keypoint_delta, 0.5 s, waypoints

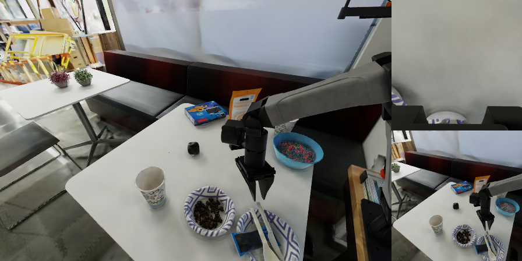R 174 449 264, 5 97 -22, 99 -2 15, 25. Camera 509, -2 60 80, 100 3 0

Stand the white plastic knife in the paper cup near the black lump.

R499518491495501501504501502
